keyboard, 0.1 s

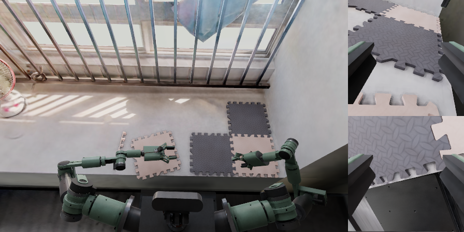R 373 1249 408, -43 89 18, 78 46 -43, 60. L -12 1262 477, 96 25 12, 17 -23 -96, 59. Camera 1380, -1 86 51, 100 1 0

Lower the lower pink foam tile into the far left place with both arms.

L> a32 f8 s6 i1 q1 j2
